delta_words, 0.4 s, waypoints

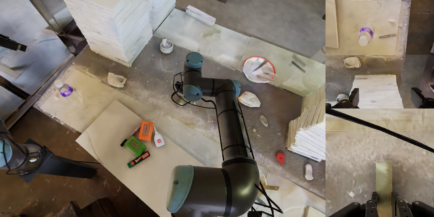R 128 875 471, 0 100 0, -87 0 49, 28. L -545 494 485, 23 88 42, -88 0 47, 87. Camera 907, 0 91 41, 100 0 0

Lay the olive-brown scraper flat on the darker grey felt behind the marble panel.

R down 13 tipaway 0 open 18
